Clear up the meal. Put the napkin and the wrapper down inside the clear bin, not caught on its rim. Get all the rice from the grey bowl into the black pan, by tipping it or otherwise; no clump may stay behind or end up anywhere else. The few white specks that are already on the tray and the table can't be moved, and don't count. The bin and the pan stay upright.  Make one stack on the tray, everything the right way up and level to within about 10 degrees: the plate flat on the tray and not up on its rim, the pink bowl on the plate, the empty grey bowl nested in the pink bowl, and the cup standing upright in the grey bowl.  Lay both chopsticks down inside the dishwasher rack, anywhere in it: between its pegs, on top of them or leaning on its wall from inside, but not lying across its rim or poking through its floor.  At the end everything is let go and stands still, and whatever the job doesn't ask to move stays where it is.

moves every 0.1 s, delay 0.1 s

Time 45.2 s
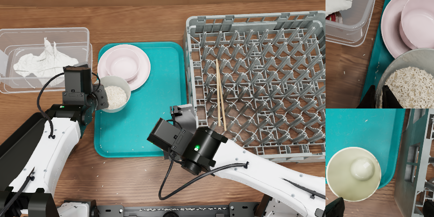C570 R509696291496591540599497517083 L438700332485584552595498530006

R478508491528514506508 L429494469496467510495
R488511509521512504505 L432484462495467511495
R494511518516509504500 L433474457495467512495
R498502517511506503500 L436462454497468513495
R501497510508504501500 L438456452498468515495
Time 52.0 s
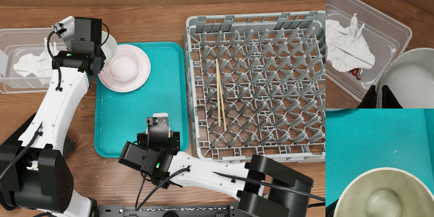C570 R494712305496577564600501505074 L438681359461573556584504554006

R501504500500500499460 L534556514501506487495
R502504500 L525548509499504489495
R502504500 L515533505498502492495
R502504500 L509522503498501494495
R502504499 L507515503499501495495
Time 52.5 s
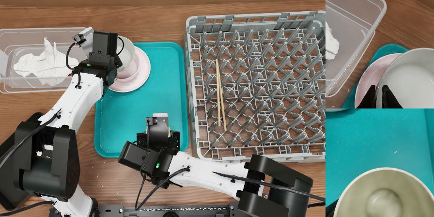C570 R493712305496577564600500506074 L448696363472574561587492549006

R502504499 L506514503499501495495
R502504499 L506514502498501496495
R502503499 L506513502498501496495
R502504499 L505511502498500496495
R502504499 L503507502
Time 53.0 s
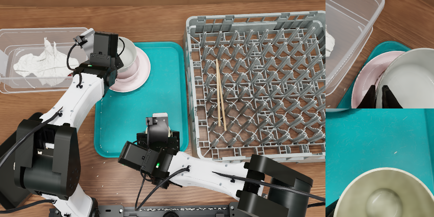C570 R493712305496577564600500506074 L449699363474575561587491549006

R502503499 L502503502
R502504499 L500499502
R502503499 L499498502
R502503499 L499498502
R502503499 L499497502
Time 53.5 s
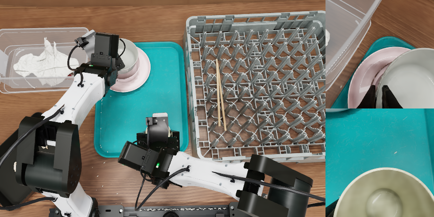C570 R493712305496577564600500505074 L450701363476576560587489549006

R502503499 L499497502
R502503499 L499497502
R502503499 L499497502
R502503499 L499497502
R502503499 L499497502
R502503499 L499498501
R502503499
R502503499
R502503499
R502503499 L500508500501501499495
R502503499 L501515499502501497495
R502503499 L501527496501502496495
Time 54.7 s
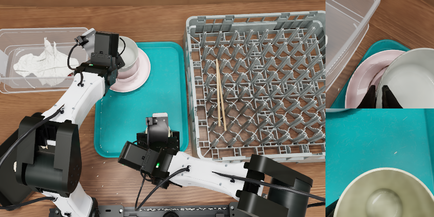C570 R493712306496577564600500505074 L450699365476574563587487548006

R502503499 L501541489497502496495
R502503499 L500541488496502497495
R502503499 L499536489496501498495
R502503499 L499524490496501498495
R502503499 L498517491496500499495
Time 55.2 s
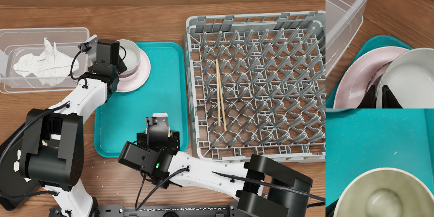C570 R493712306496577564600500505074 L451709365480573565587483546006

R502503499 L498512491497500499529
R502503499 L498511491497500499529
R502491500 L498501491497500499520
R501479500 L498491491497500499500
R495463510499497500490 L496471491
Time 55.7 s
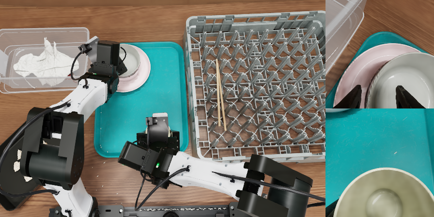C570 R494712305497577564600499505074 L451710364480575563587484547034

R486448520500493503490 L496447497
R471437539502487506490 L491426500507500498500
R461432550503482508490 L486419499510500498500
R457434559504477507490 L473435486508501499500
R456443561503474504490 L464452476506502500500
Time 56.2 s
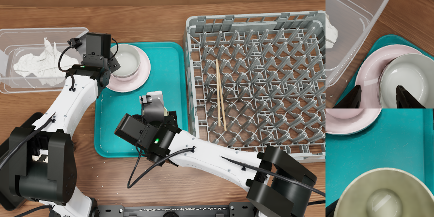C570 R490699318494579561599497514074 L446695359480578560586485549034

R454453561502471502490 L457473466503503501500
R453455560502470501490 L454492457500504501500
R455456556502470502490 L460502458498506501500
R455457554503470503490 L467502464499507501500
R458466548503472504490 L485498478501508501500
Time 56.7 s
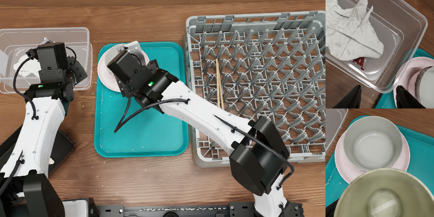C570 R475688349476580555590498543074 L424687345477576561583483553034

R460474543503474504490 L498497489501507501500
R466486532503478504490 L506497495501507501500
R469493526504481505490 L505498496501505501500
R476498515503485505490 L504498495501504501500
R480500509503488505490 L503498495501503501500
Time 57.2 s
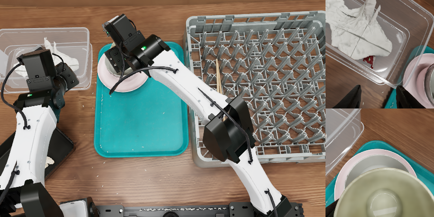C570 R466692365465581548579497561074 L423687343479576562585483549034

R485502504504492506490 L503497497
R487503502504495506490 L501497498
R493510496502496504490
R494508496502497504490
R494500497502498504490
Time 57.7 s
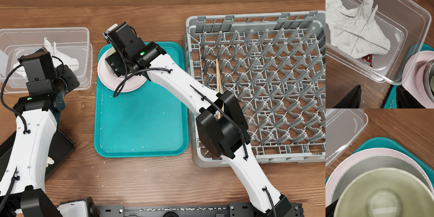C570 R463704368460579547575498566074 L423686342481575563587483547034

R497503493
R498502492
R498502492498498501490
R499502491497498500490
R499502491497498500490
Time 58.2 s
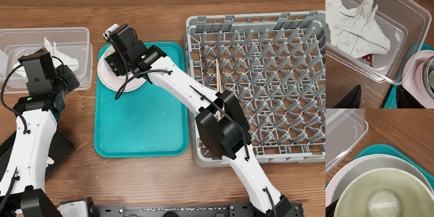C570 R462704369458576550575498566074 L423686342481575563587483547034

R499502492497498500490
R499502491497498500490
R499502492497498500490
R498502492497498500490
R497500493
R498500494
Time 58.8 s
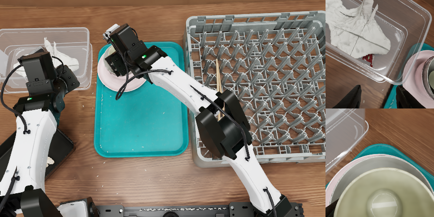C570 R462704369458576549575498567074 L423686342481575563587483547034

R499500495
R499500496
R499500498
hold
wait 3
R499500499500500500520
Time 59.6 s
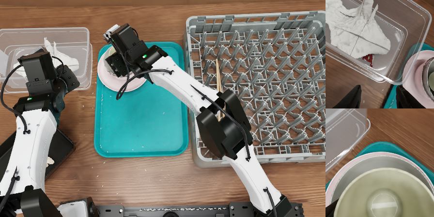C570 R463704368457577548574499567074 L423686342481575563587483547034

R499499499500500500520
R503490496501500500517
R501467500506501503500
R510455492506501503500
R516443486506501503500
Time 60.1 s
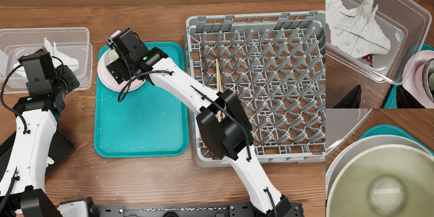C570 R466708362460582542573501568092 L423686342481575563587483547034

R521433482507501504500
R523426481509501506500
R524431482510501506500
R525439483510502506500
R515453494509502505500
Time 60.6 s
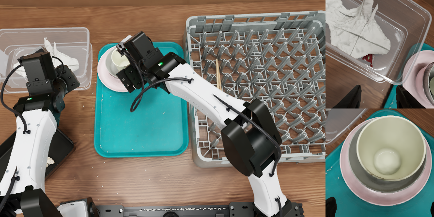C570 R476697351461583540573501568092 L423686342481575563587483547034

R506462504509502505500
R501468510508502505500
R500471510508502504500
R499468511509502505500
R499468511509502505500
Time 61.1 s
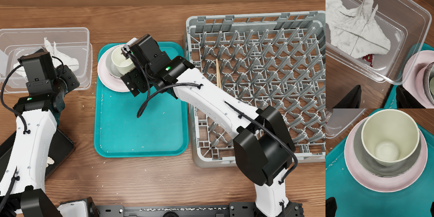C570 R479694348460582541573502568092 L423686342481575563587483547034

R500470510508502504500
R501478507506501502500
R501488506504501501500
R500494505
R500496504
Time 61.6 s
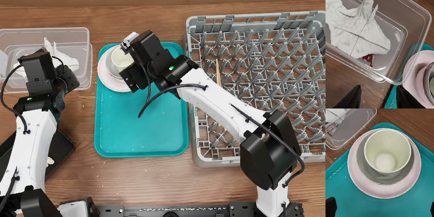C570 R478687349457578545573501568092 L423686342481575563587483547034

R500496503
R499496503
R499496503
R499498502
hold
